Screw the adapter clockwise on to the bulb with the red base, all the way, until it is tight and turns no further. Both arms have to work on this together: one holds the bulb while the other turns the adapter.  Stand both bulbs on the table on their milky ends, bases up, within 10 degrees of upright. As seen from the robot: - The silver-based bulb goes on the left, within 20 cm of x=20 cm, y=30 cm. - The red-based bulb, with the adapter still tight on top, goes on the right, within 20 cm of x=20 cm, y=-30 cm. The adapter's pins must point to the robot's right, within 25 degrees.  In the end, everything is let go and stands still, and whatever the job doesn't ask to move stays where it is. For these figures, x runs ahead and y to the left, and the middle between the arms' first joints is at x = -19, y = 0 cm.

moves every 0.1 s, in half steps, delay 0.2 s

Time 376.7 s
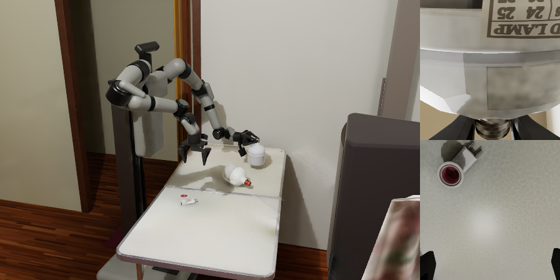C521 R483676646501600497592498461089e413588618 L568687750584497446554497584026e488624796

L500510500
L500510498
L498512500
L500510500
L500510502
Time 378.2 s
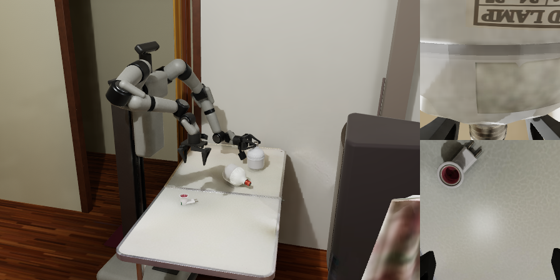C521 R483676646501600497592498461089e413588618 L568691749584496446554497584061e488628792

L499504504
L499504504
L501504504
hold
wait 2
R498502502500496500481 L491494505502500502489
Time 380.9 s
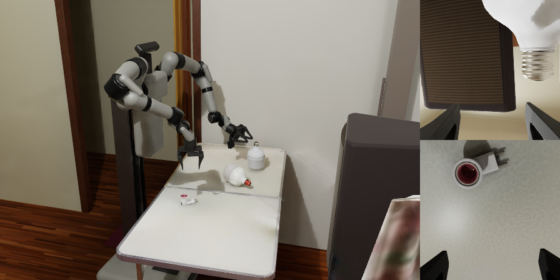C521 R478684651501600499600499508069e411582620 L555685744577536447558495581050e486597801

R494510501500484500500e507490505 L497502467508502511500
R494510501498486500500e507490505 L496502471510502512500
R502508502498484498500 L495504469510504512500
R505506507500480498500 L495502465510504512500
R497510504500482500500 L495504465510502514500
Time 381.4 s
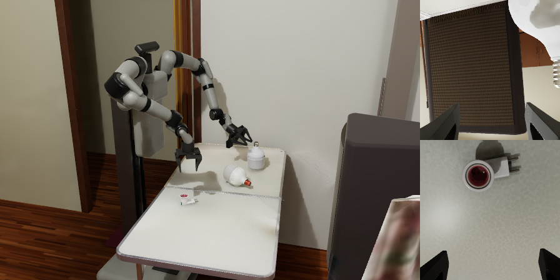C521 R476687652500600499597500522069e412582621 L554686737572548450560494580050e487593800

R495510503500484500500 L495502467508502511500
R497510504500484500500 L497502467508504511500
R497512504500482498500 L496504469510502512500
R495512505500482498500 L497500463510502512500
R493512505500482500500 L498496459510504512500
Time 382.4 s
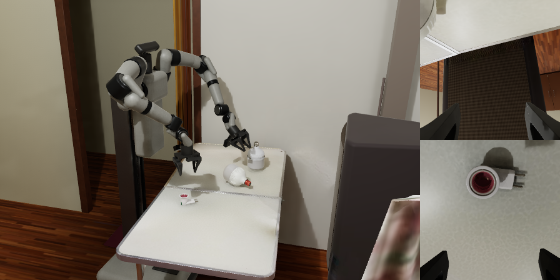C521 R474692653500600499587500550069e414583621 L550691724555572458564495577050e491589793

R497512506500484500500 L499500467509504509500
R495512505500484500500 L500502472510504512500
R495512505500482500500 L500500470510502512500
R493514505502482500500 L499498464510502512500
R493514507502482500500 L497502463510504512500
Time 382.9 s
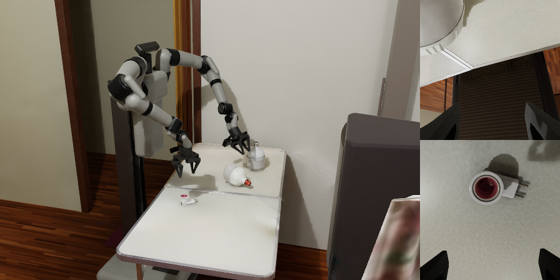C521 R473694654500600499579500562069e415583621 L548692717546581464566497575050e495589787

R495512507500484500500 L498502469509504509500
R493514509502484500500 L498500469509502509500
R493514509502482500500 L496502469510502512500
R491514507502482500500 L499500465511502510500
R491514509502482500500 L497500465511504510500e515514468
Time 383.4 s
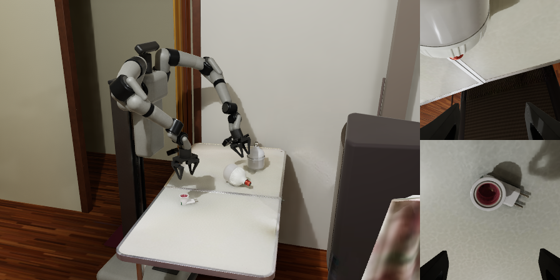C521 R472696655500600499569500573069e417584621 L546693710535589470568498574050e498590780

R493514507502484500500 L496502469511504510500e515516470
R491518507502484502500 L498508471510502512500
R491520507502482502500 L493518477510502514500
R493522507502482500500 L494516475510502512500
R493520507502484500500 L494512473509502509500
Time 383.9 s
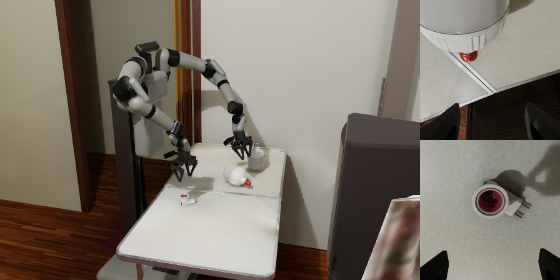C521 R471699656500600500557500582069e419586621 L546695704526594478569498572050e501593772

R493518507502486500500 L494512473507502509500
R493514507502490500500 L495510481505502507500
R493514505502492502500 L498510488503502505500
R495516505502490502500 L498510490503502507500
R497516504500490500500 L498512490503502507500
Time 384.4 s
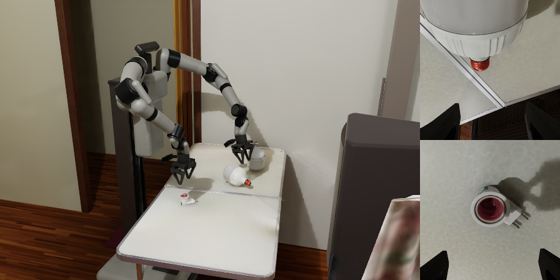C521 R470703657500600500549500587069e421588621 L545697700520597483570498571050e503596764

R497514506502492500500 L496510485503502505500
R493514505502492500500 L496510487503502505500
R493514505502492500500 L498508490
R493512505502494502500 L499508492502502502500
R495512505502494502500 L499508492503504505500
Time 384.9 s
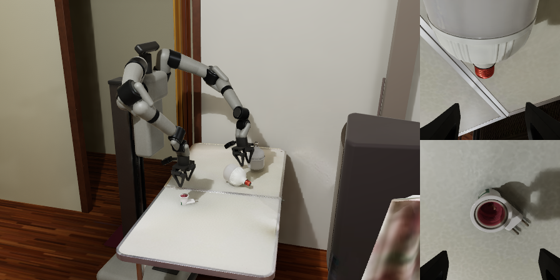C521 R470705657500600500543500591069e423589621 L545700698516598486570499571050e504599760

R497512504502494500500 L499508492
R497508504 L499504490
R495508503 L499506494
R495510503500496502500 L503506496502502502500
R495512503500494502500 L501506496
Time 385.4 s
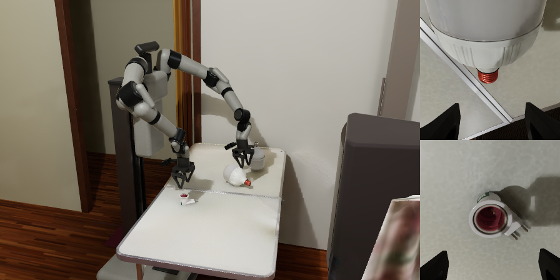C521 R470707657500600500540500592069e424590621 L545702697514598488571499571050e504600757

R495510503502494500500 L499508494
R494510501 L499508494
R494512501502496502500 L501508496502502502500
R493510503 L503506494
R497506506 L501502494
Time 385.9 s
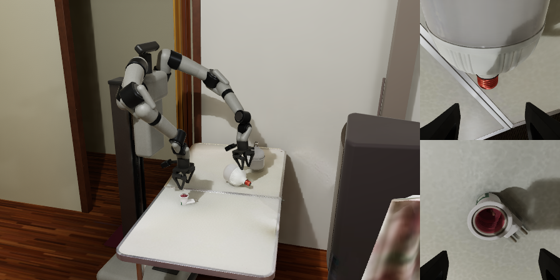C521 R470709657500600500537500593069e425591621 L545705697512599489571499571050e504602756

R497504504 L499500496
R497504504
R497504504
R497502504
L501498496
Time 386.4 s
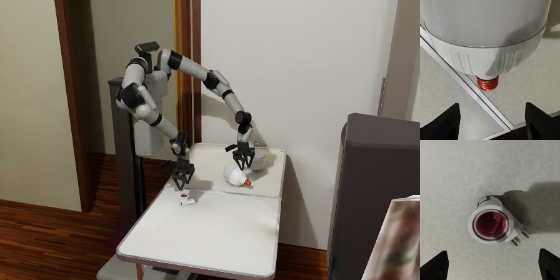C521 R470710657499600500536500593069e426592621 L545705697511599489571500570050e504603755

hold
hold
hold
hold
L500508500
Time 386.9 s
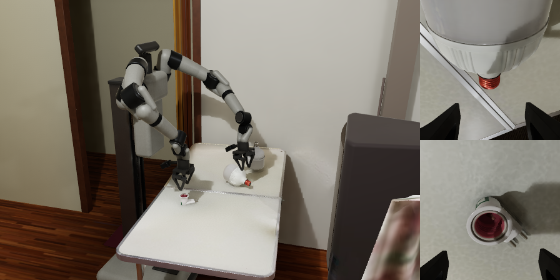C521 R470710657499600501536500593069e426592621 L545705697511599489572500570050e504603754

L500518498
L499526496
L497530492
L497530492
L499524492
L499524494
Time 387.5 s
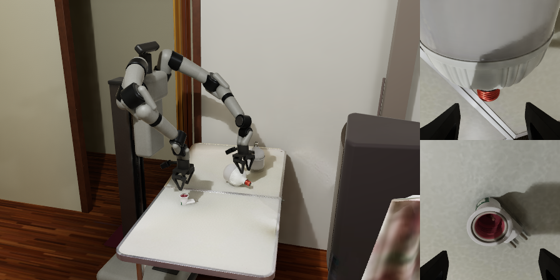C521 R469710657499600501536500593069e426592621 L545711697511599490572499570050e504606752

L499526496
L496522497
L487512504
L484502514
L480502523
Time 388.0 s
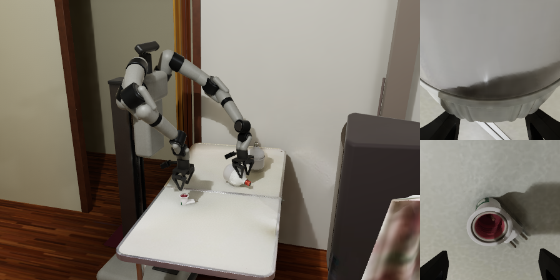C521 R469710657499600501536500593069e426592621 L544715696511599489572500570050e504610752

L496504530
L498500528
L490500525
L483500530
L485502534
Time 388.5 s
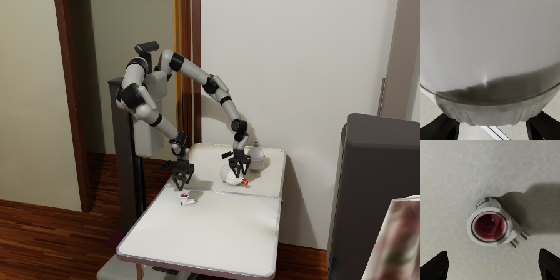C521 R469710657499600501536500593069e426592621 L538716699510599488573501569050e504609757

L494502527
L494502527
L488500529
L483502534
L485502536
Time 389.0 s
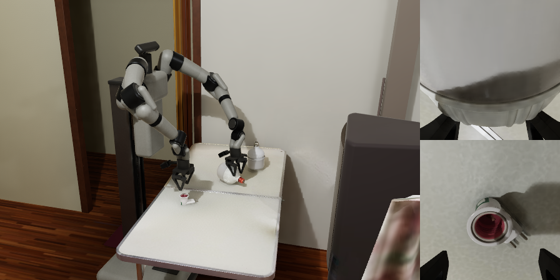C521 R469710657499600501536500593069e426592621 L534716703510599488573501569050e503607762

L492502527
L490502527
L488500527
L481502534e495496536
L483502536e493498535
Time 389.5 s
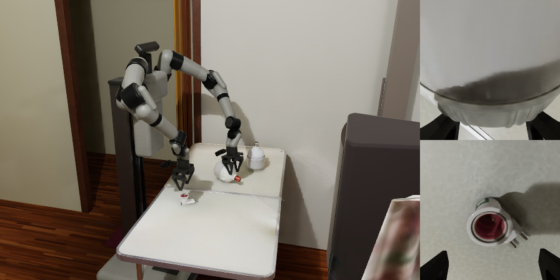C521 R469710657499600501536500593069e426592621 L530715708510599488573501569050e503605767

L492504529
L492504525
L488502527
L481504534
L485504536
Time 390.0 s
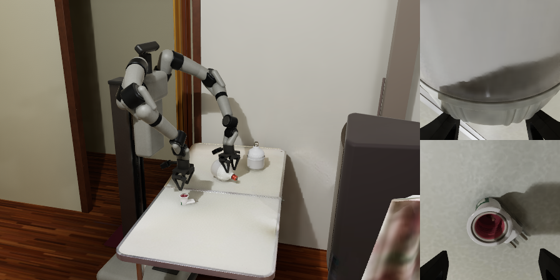C521 R469710657499600501536500593069e426592621 L526715712510599487572502569050e502604773

L492502529
L492502527
L490500527
L485502534
L485502536
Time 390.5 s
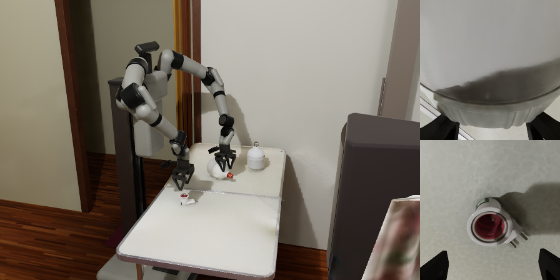C521 R469710657499600501536500593069e426592621 L522716717509599487572502569050e500602777

L492502529
L492502529
L488502529
L483502532
L485502534
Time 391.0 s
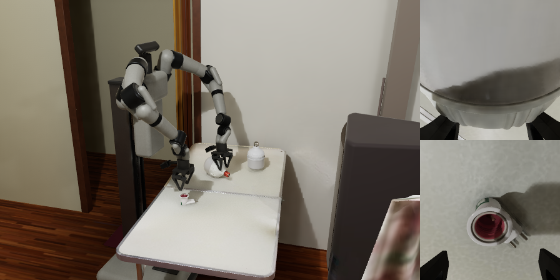C521 R469710657499600501536500593069e426592621 L517716722509599488572502569050e499600781

L492502527
L492498527
L487494530
L490494527
L507492509510498498500
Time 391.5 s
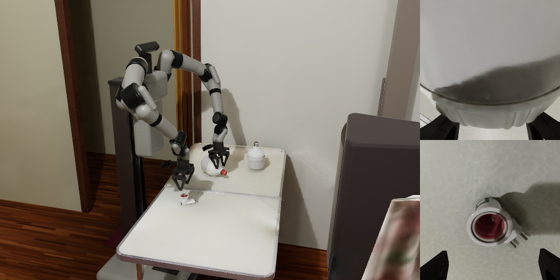C521 R469710657499600501536500593069e426592621 L513715726509599488572502569050e498599783

L515488492516498498500
L508488487512498502500
L511492483514498500500
L509498493524498502500
L507496481524500504500
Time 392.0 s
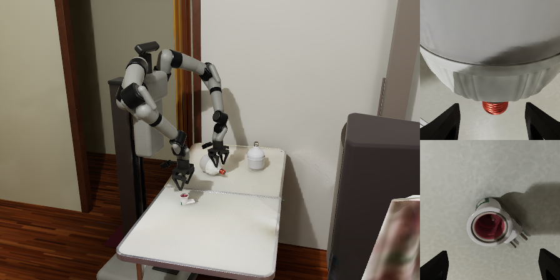C521 R469710657499600501536500593069e426592621 L514714727509600498571495570050e499598781

L505494481514500502500
L506498489514500500500e508514475
L505500495520498503500
L506498489518498503500
L496500485516500504500
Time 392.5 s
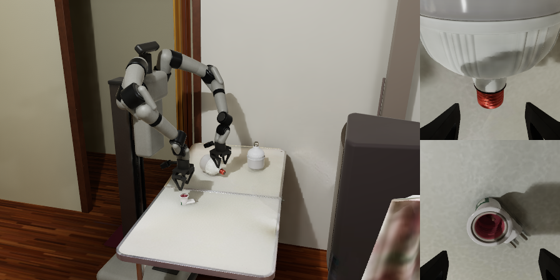C521 R469710657499600501536500593069e426592621 L517712724507599515571485568050e501600773

L499500490514500502500
L501500494510498499500
L499500494510498501500
L501500496512500502500
L501498490514500502500
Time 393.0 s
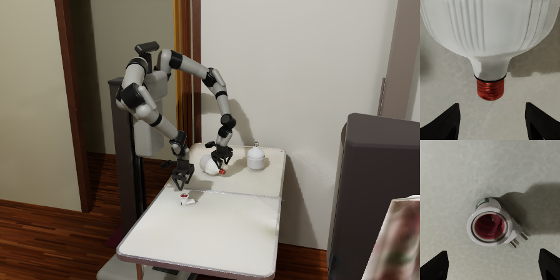C521 R469710657499600501536500593069e426592621 L517713722505597525572479567050e503602765

L500498488514500504500
L502498488512500502500
L501500492512500502500
L497500495510498501500
L499500494510498501500
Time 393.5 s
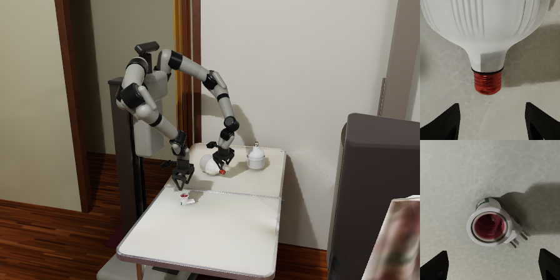C521 R469710657499600501536500593069e426592621 L519712720503594535572474564050e503604757

L499498494512500502500
L501498492512500502500
L497498492506500501500
L497500495
hold
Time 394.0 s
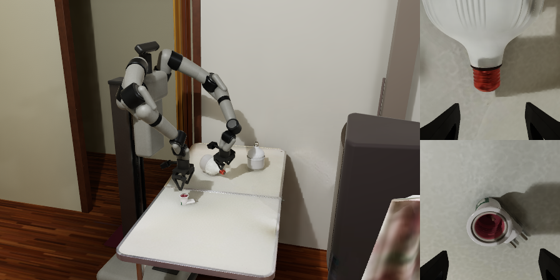C521 R469710657499600501536500593069e426592621 L519712718502591542572470562050e503606752

hold
hold
hold
hold
hold
R500510498 L497508506
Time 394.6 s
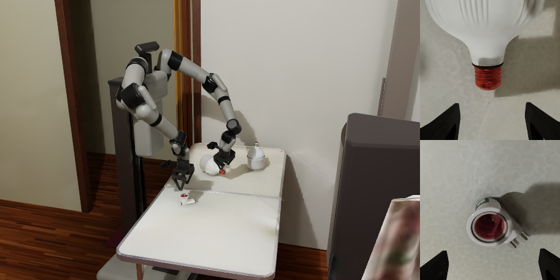C521 R469710657499600501536500593069e426593621 L519712718502591542572469562050e503606751

R500518498 L497514510
R500524498 L496518512
R500522500 L501520510
R504520499 L500520512500498498500
R504518499 L500518512
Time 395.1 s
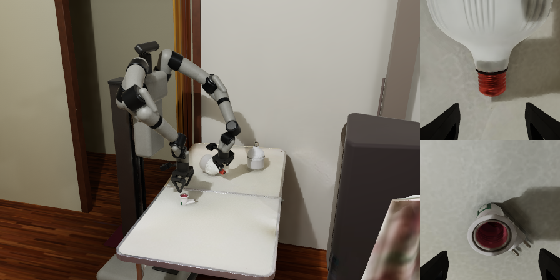C521 R469714657498600501535500594069e427595621 L518714719502590543572469562050e503608751

R504516499 L500516512
R504512499 L502514512
R506512499 L502514512
R506512499 L504512513
R508510499 L504512513
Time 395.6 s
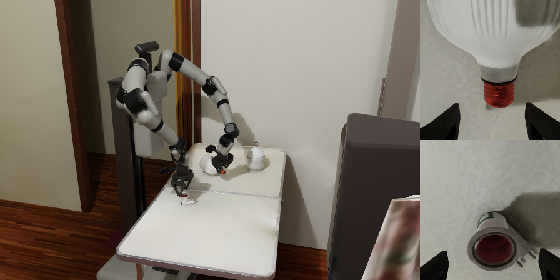C521 R468717657498600501535500594069e428597621 L517717720502590543572469562050e503610752

R508508499 L504512513
R508508499 L504512513
R508508499 L504512513
R510508499 L504512513
R510508498 L504512513
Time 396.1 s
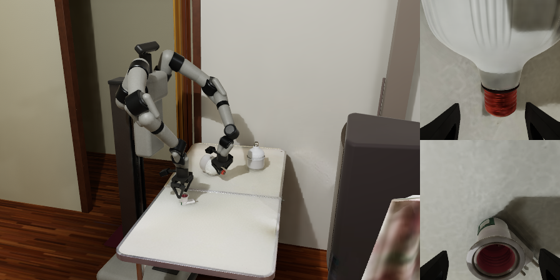C521 R467720657497600501535500594069e429599622 L517719721502591542572469562050e503611752

R510508498 L504512513500496500500
R508506499 L504510511
R508506499 L507508509
R510508499 L505508507
R510508498 L505510509
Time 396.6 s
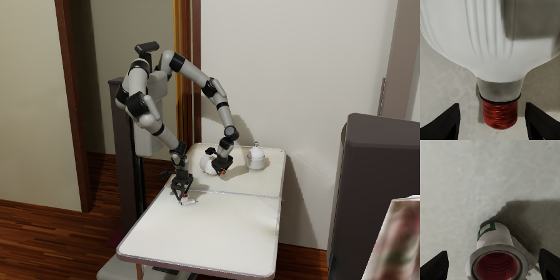C521 R468722657497600501535500594069e430601622 L517721723501590543572469563050e503613752

R510506499 L505510507
R508504499501500496460 L505508505498500498460
R508500499499500496460 L504504503498500498460
R506500499498502498460 L506502503498500500464
R507500497498502500460 L504500503500498500475
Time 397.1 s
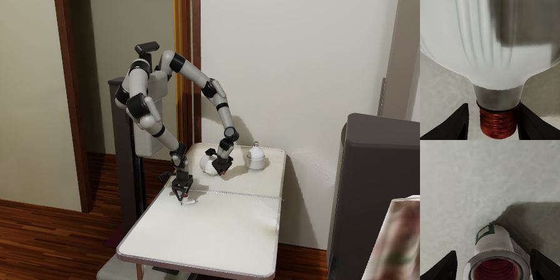C521 R468724657498600501535500594046e431602622 L517723723502590543571469563026e502613753

R505500497500502500460 L503500505500498500475
R504500499500500500460 L502500502500500500476
R505500497
R505500497
hold
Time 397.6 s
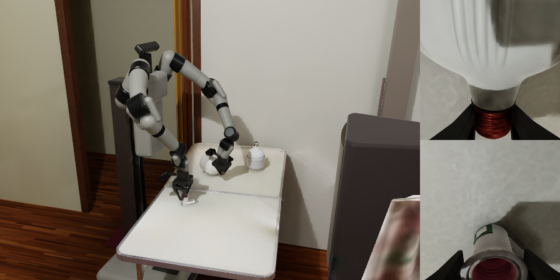C521 R469724657499600501535500594046e431602622 L517723723502590543571469563025e502613753

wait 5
R498494500 L500498500
R498488500 L500496500
R500486500 L500494500
R498484500 L500494502
R498486500 L500494502
R498486500 L498492498
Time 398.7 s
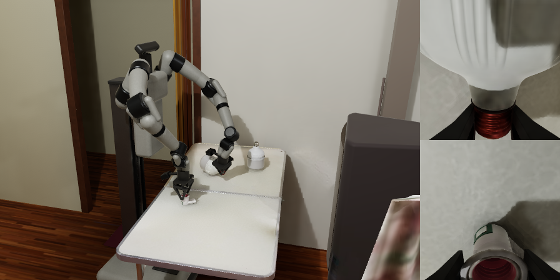C521 R470722657499600501535499594046e430602622 L518723724502590543571469563025e503613753

R496486499 L496492497
R496486497 L498492498
R496486497 L498494500
R494486499 L498494500
R494486501 L496492499
